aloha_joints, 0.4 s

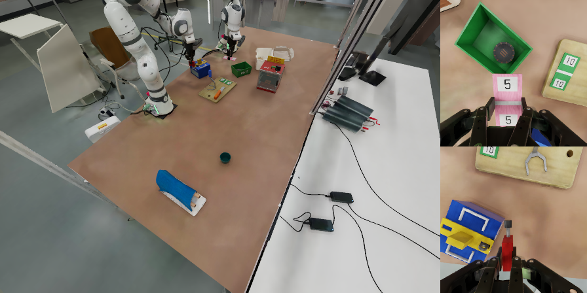R joints 46 -12 48 -148 15 140 75, -31 -88 158, 0 -1 -100, 14 -99 1, 19. L joints 15 -24 -78 -146 -39 129 -40, 196 150 145, -10 -1 -99, 15 -99 0, 49. Camera 882 -1151 891, -31 49 -81, 86 51 -2
[0.256, -0.422, -1.360, -2.543, -0.682, 2.260, -0.707, 0.56, 0.810, -0.203, 0.838, -2.577, 0.256, 2.436, 1.315, 0.22]

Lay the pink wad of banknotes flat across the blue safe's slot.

[0.256, -0.422, -1.360, -2.543, -0.682, 2.260, -0.707, 0.46, 0.868, -0.225, 0.769, -2.632, 0.286, 2.448, 0.973, 0.00]
